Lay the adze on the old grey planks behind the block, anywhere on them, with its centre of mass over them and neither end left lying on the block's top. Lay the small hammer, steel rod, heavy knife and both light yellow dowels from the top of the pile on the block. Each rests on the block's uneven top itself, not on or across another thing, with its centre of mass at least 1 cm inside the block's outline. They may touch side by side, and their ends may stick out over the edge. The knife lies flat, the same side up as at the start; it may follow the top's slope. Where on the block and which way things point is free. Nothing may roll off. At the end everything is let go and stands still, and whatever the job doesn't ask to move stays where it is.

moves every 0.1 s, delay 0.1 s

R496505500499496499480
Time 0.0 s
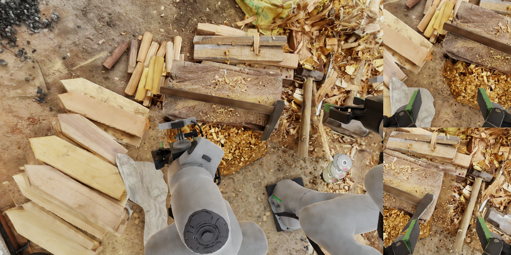C582 R623661288489588546597499524087e644617139 L503665257489590543597500525088e556615119

R492509501497492497480
R484517502495485495481
R478523503493480494500
R474527504492476493500
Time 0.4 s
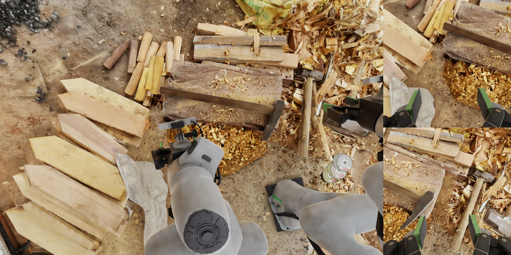C582 R621664288489589544595496532068e645615141 L503665257489590543597500525088e556615119

R473529504491475493500
R474528506491474492500
R475526507492474492500
R476524509493474491500
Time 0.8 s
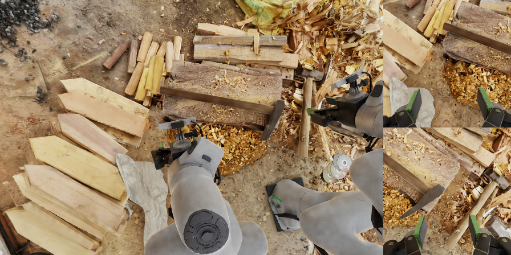C582 R613673287486594532584494554068e650609150 L503665257489590543597500525088e556615119

R477524510493474491500
R477524511493474491500
R477525511493474491500
R477525512493474491500
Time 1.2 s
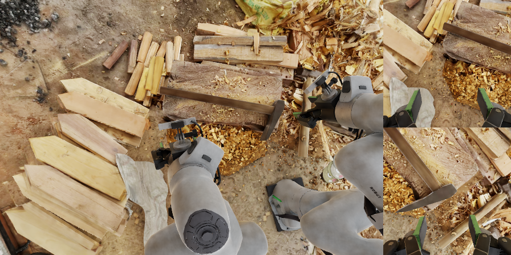C582 R606682287486597521567493574068e652602161 L503665257489590543597500525088e556615119

R476525512493474490500
R476524512493474491500
R478522513493476491500
R484517512495481493500
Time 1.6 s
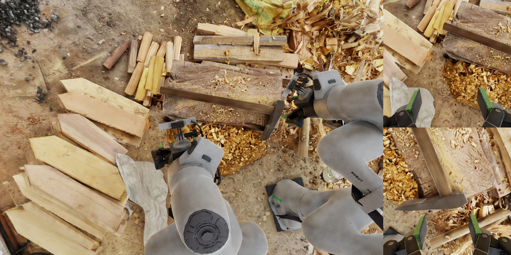C582 R598690288491599510545495589068e650595174 L503665257489590543597500525088e556615119

R488514512496484494500
R490511510497486495500
R492508509498487495500
R492506508498489496500
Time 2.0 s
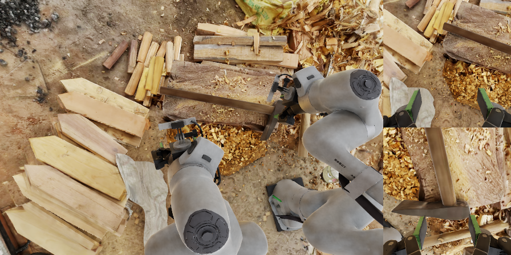C582 R593696289495600503530498595068e646592184 L503665257489590543597500525088e556615119

R494505507499490496500
R495504507499491497500
R495504506499491497500
R495504506499492497500
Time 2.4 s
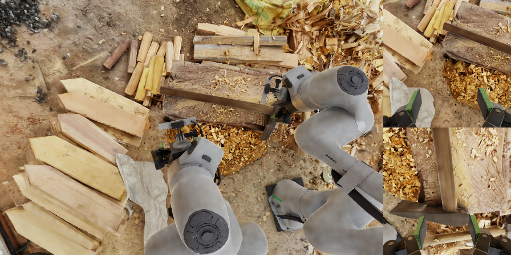C582 R591698289497600501522500598068e644591189 L503665257489590543597500525088e556615119

R496503506499493497500
R498501506499495497500
R499499506500496498500
R501498505500497498500
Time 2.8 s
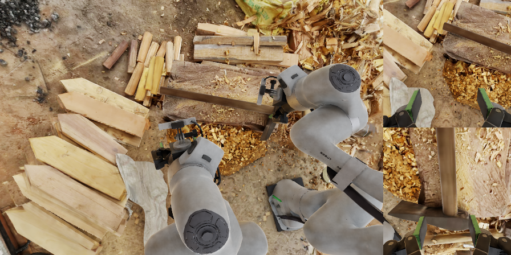C582 R590700290499600499517501598068e642590191 L503665257489590543597500525088e556615119

R501497504500497498500
R502497504
R501497503
R501498501
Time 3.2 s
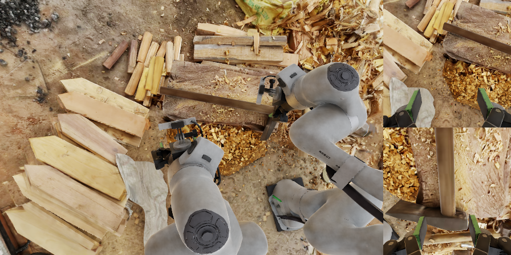C582 R589700291500600500515500599068e642590192 L503665257489590543597500525088e556615119

hold
hold
hold
hold
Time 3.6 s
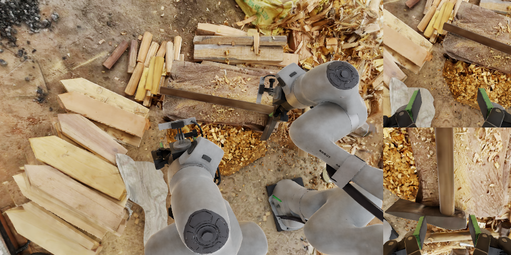C582 R590699291501600499514500599068e642590193 L503665257489590543597500525088e556615119

hold
R500512500
R499525500
R499537500
R498545501
R498546500
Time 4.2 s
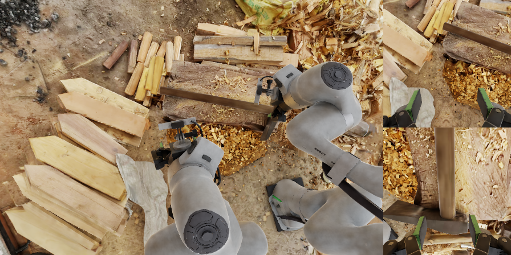C582 R590705291502600498514502599068e640589196 L503665257489590543597500525088e556615119

R498543500
R498533500
R498524499502501502500
R498518499502501503500
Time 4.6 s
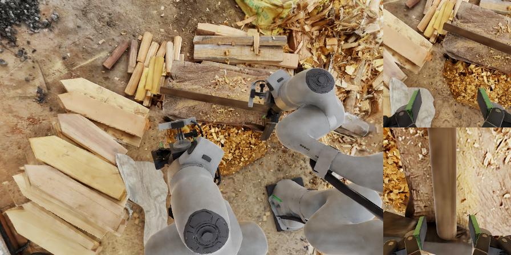C582 R590716291503600498514502599068e635589202 L503665257489590543597500525088e556615119

R498515498502501503500
R498511498502501503500
R497508497502501503500
R497505497502501503460
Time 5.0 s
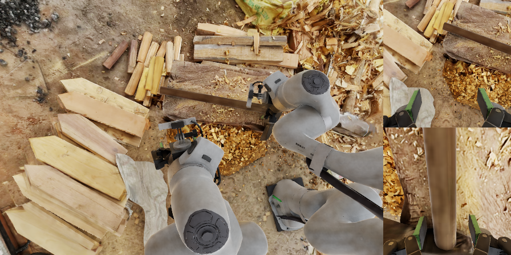C582 R590720292503600498514502599068e633589205 L503665257489590543597500525088e556615119

R497504497502501503460
R497503497502501503460
R497503497502501503460
R498503499502501503465
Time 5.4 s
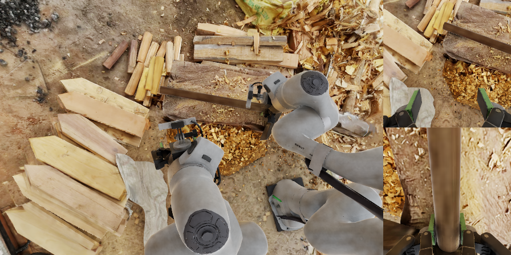C582 R590720291503600498514502599035e633589205 L503665257489590543597500525088e556615119

R498502499502501503465
R498502499502501503465
R498502499502501503490
R498502499502501503490
R498502499502501503490
R498502499502501503490
R498495499502501503490
R498487499502501503490
R498477499502501503490
R498468499502501503490
R498468499502501503490
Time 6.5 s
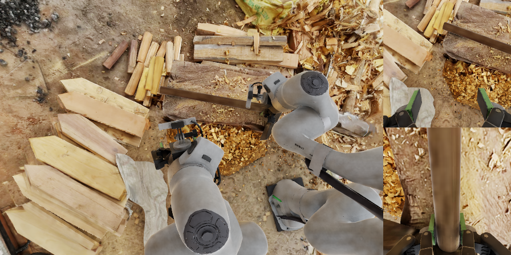C582 R590720291503600498514502599035e633589205 L503665257489590543597500525088e556615119

R498468500502501503490
R497470501503501503490
R497472502503501503490
R497474502503501503490
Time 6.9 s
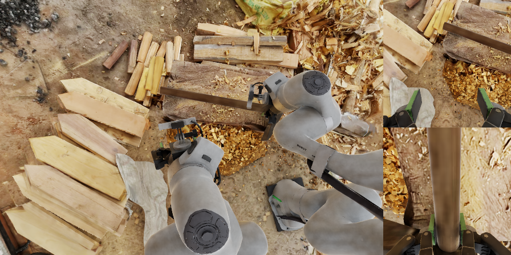C582 R590719290503600497514502599035e634589203 L503665257489590543597500525088e556615119

R497475502503501503490
R497476503503501503490
R498480503503501503490
R498487502502501502490
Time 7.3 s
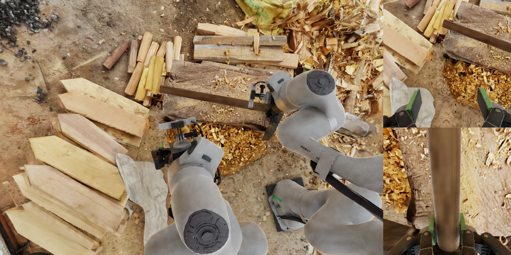C582 R590715291502600498514501599035e636589201 L503665257489590543597500525088e556615119

R499494501
hold
R500505500
R499506500
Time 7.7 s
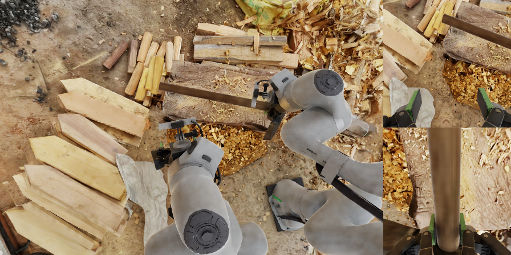C582 R590711291500600500514500599035e639589198 L503665257489590543597500525088e556615119

R499506500
R499505501
R498504502
R498503502
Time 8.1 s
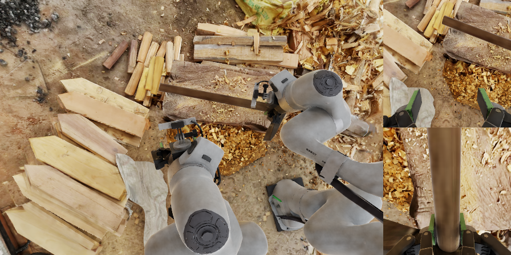C582 R590712290501600500514500599035e638589198 L503665257489590543597500525088e556615119

R498502503
R498500503
R498499503
R498499503
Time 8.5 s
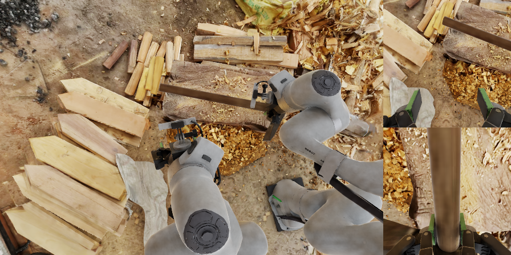C582 R590713290501600499514501599035e638589199 L503665257489590543597500525088e556615119

R499499502
hold
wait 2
R502500513
R504500525500501499490
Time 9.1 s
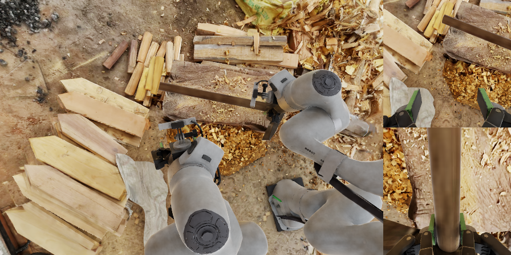C582 R589712291500600500515500599035e637589199 L503665257489590543597500525088e556615119

R506500538
R508501547500501498490
R510503552
R511504554500500498490
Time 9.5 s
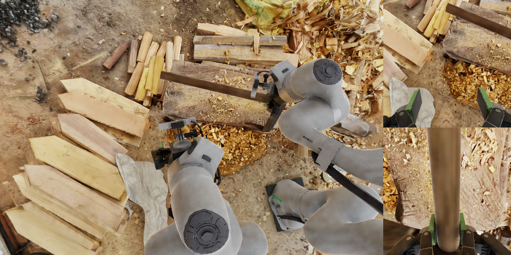C582 R590711300501600501518499598035e634589204 L503665257489590543597500525088e556615119

R511504554
R511503553500499497490
R509503539
R509502538
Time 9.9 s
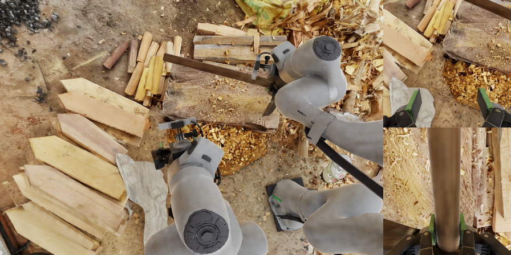C582 R592712316502600502520497598035e627590215 L503665257489590543597500525088e556615119

R509501538499499498490
R512500543
R512500534
R513500536499499497490
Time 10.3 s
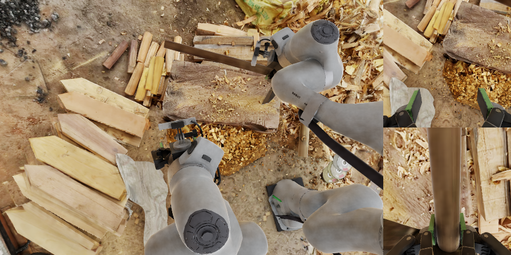C582 R592712328503600504521495598035e621593223 L503665257489590543597500525088e556615119

R513501537498499497490
R513500541498499497490
R512500533498499497490
R513500536498499497490
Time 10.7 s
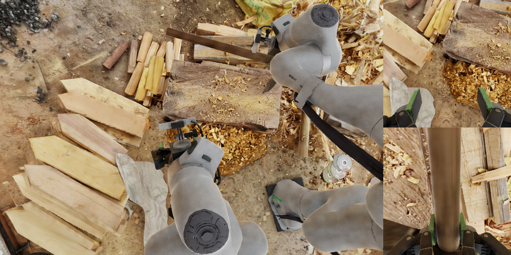C582 R594712339504600505522494597035e617596231 L503665257489590543597500525088e556615119

R514500538498499497490
R515500542498499497490
R514500534498499497490
R514505535499499495490
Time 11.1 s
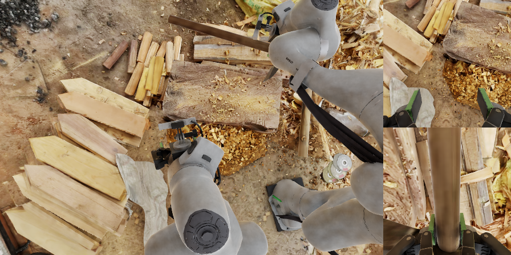C582 R595712351506600506523493597035e614601239 L503665257489590543597500525088e556615119

R513510536500498493490
R512512534500498493490
R512523525503498489490
R513529516504497486490
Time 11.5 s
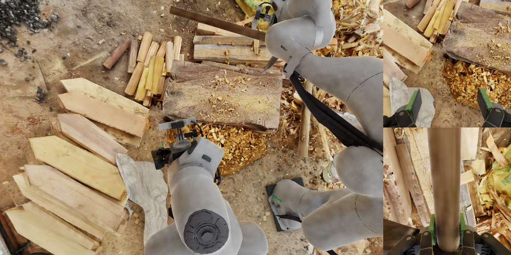C582 R596715361508599508524490597035e611606246 L503665257489590543597500525088e556615119

R514530509505497484490
R513527504505497485490
R512521501505498487490
R513513499504498490490
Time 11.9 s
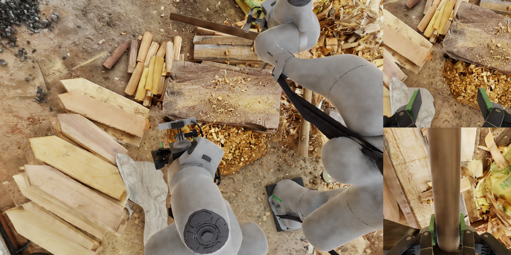C582 R596725365517598512522485596035e607611251 L503665257489590543597500525088e556615119

R515509497503498492490
R516506496502498493490
R517505496501498493490
R517504496501498493490
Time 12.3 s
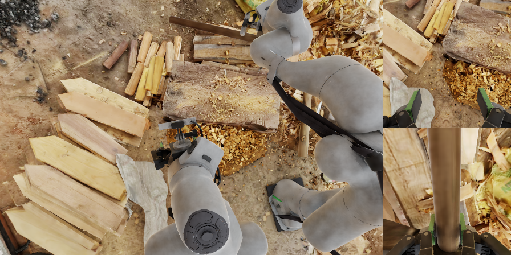C582 R595729366519597514521482596035e604613252 L503665257489590543597500525088e556615119

R516505496501498494490
R515505496501498494490
R515506496501498494490
R515507496501498494490
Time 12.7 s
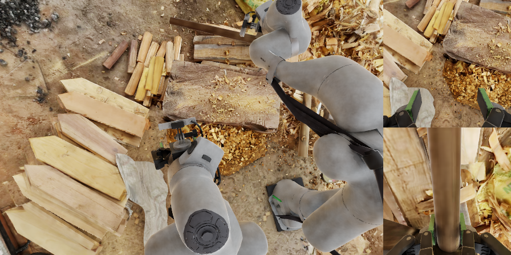C582 R595731366519597514521482596035e604614253 L503665257489590543597500525088e556615119

R515506495501498494490
R514506495501498494490
R514505495501498494523
R514505495501498494523
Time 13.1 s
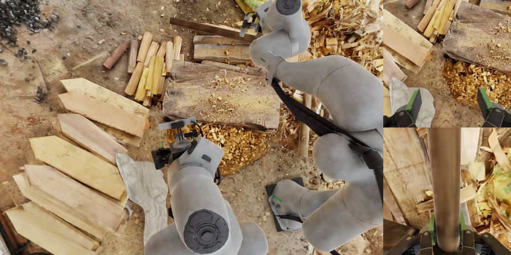C582 R595731366520597514521482596035e604614253 L503665257489590543597500525088e556615119

R514505495501498494523
R515506494500498494518
R513510490499499495500
R509511489499499496500
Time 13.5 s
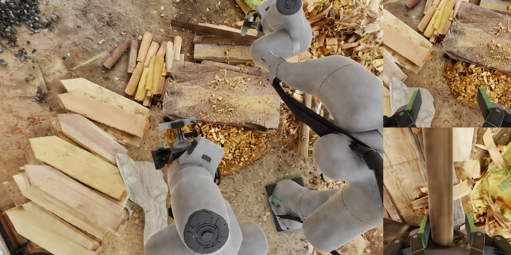C582 R597730367522596516520480596058e604614252 L503665257489590543597500525088e556615119

R505510491
R501506494
R500500500
R500500500
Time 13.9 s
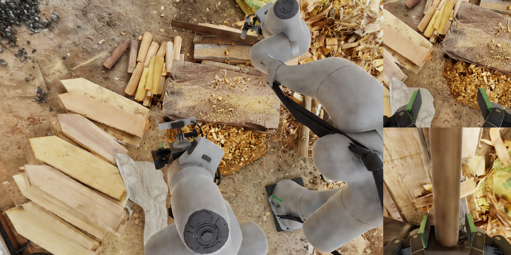C582 R598731366524596516519479596058e603614252 L503665257489590543597500525088e556615119

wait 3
R498488499
R495476497
R490455493
R486438489
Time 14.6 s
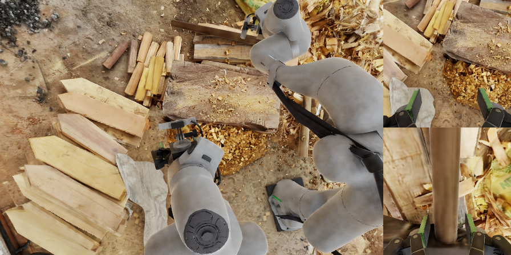C582 R598729366524596517518478596058e604612251 L503665257489590543597500525088e556615119

R490427482
R496422478
R508440477499508502500
R517460476499515504500
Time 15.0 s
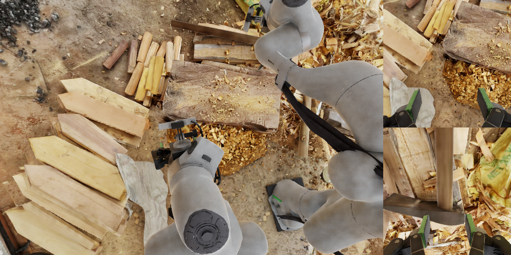C582 R595709362524595517519478596058e607605243 L503665257489590543597500525088e556615119

R528482474499520505500
R533494473499523505500
R537500472499524506500
R538500471499524507500
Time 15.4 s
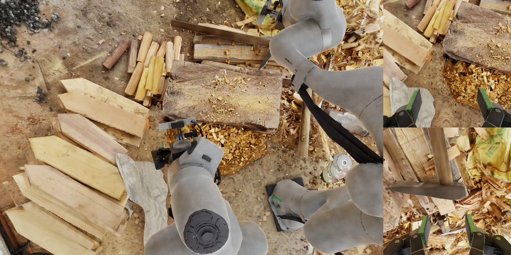C582 R604701357524596514538478590058e613600237 L503665257489590543597500525088e556615119

R527499476499518506500
R526497475499518507500
R527497475499520508500
R521497479499517508500
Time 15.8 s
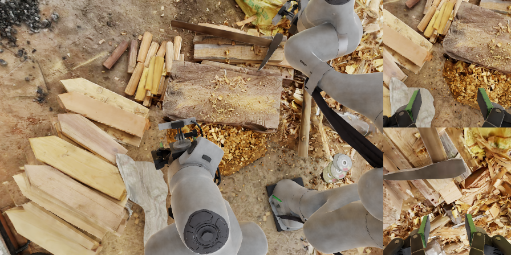C582 R615702351524597509557478580058e617597234 L503665257489590543597500525088e556615119

R525497477499518508500
R526497476500520509500
R519497479500517509500
R522496478500518509500
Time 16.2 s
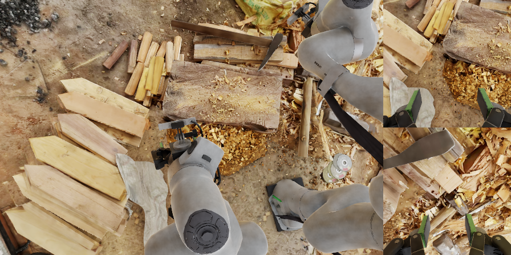C582 R626702346522597506571480567058e621595231 L503665257489590543597500525088e556615119

R525496477500520510500
R519496482500516509500
R522496480501518509500
R524496479501521509500
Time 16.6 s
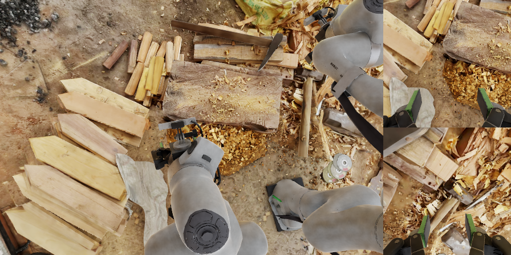C582 R636702341519598503583483554058e625594227 L503665257489590543597500525088e556615119

R516496483501517509500
R516497484501518509500
R516499485502521510500
R518504485502524510500
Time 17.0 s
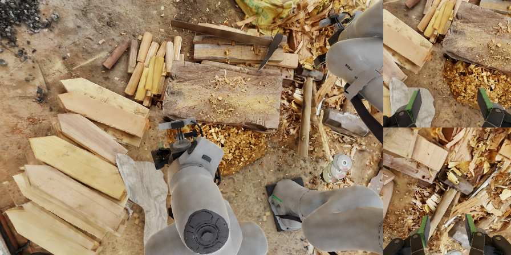C582 R644703335515599500592486537058e629593225 L503665257489590543597500525088e556615119

R520508485502525510500
R518518487502522509500
R516527490503520508500
R514534492503518508500
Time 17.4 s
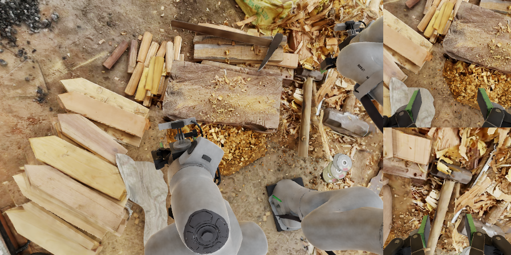C582 R652707330509600498599491515058e631592224 L503665257489590543597500525088e556615119

R509527497503513506500
R506529502502511505500
R503529506502511504500
R501530508502511504500
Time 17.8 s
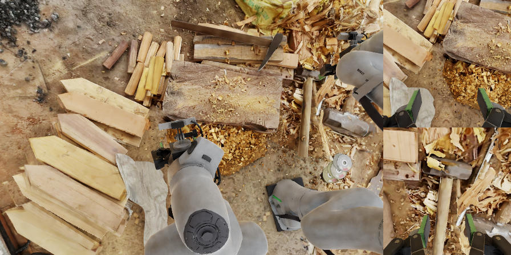C582 R656716326505600498600495501058e631593225 L503665257489590543597500525088e556615119

R502529508502510504500
R502525509502508503500
R502516509502506503500
R500512510502505503500
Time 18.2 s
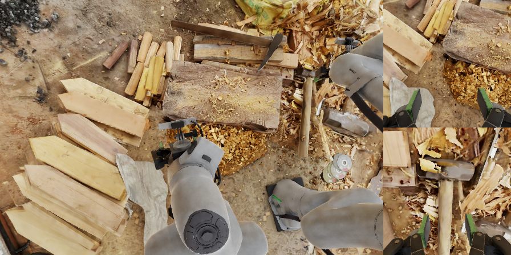C582 R656724325503600497600497493058e629595230 L503665257489590543597500525088e556615119

R499509510503505503500
R499509510503505503500
R499510509502505503500
R499511509502505503500
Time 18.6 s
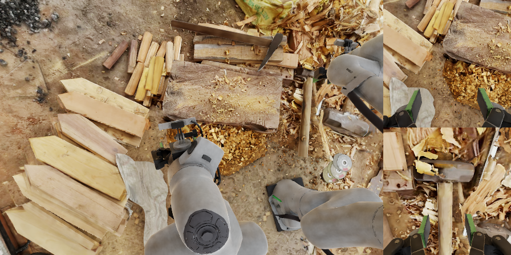C582 R657727325503600498599497490058e629595232 L503665257489590543597500525088e556615119

R499512510502505503500
R499510510502504503500
R499507510502503503500
R499504510502502503500
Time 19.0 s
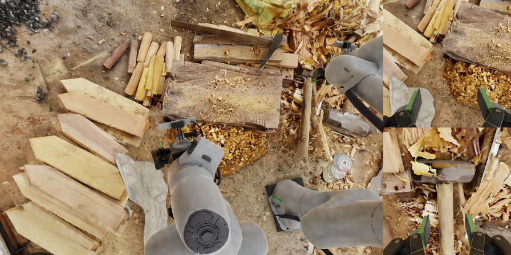C582 R657730325502600498599498487058e628596234 L503665257489590543597500525088e556615119

R499502510502502503500
R498501511503502503500
R498501511503502503500
R499501509
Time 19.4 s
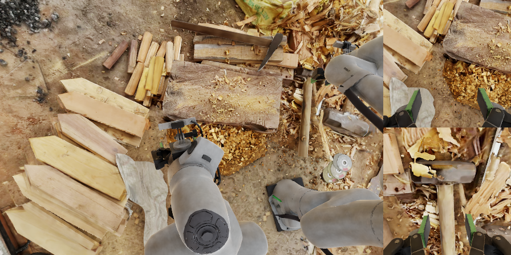C582 R656731326501600498599499485058e628597235 L503665257489590543597500525088e556615119

R501501507
R502500505
R501500504
R500500502
